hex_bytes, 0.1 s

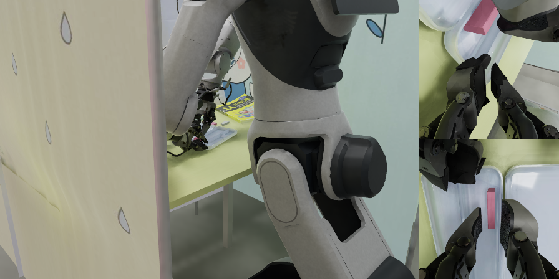R -38 453 1278, -20 93 -32, -85 0 53, 19. L -18 462 1218, 69 49 53, 43 -87 25, 0. Camera 484, 0 35 94, 100 0 0

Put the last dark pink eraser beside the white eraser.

7FC8027FD800800800FFF800800800800800800FF3
